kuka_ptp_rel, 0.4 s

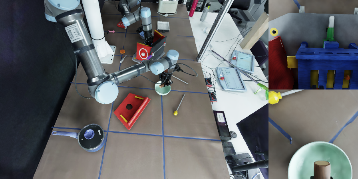R joints 57 -65 86 -83 126 1, 600 -416 100, -1 -1 -100, 66 -75 0, 26. L joints -29 -146 -87 -92 -102 -217, 477 -53 167, 21 -14 -97, 58 81 0, 8. Camera 404 -1125 1024, -3 57 -82, 100 7 1

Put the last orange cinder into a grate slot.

R: GRIP(0.0)
L: PTP_REL {A1 0.14, A2 0.13, A3 0.64, A4 -0.89, A5 0.09, A6 -0.07}
L: GRIP(0.0)
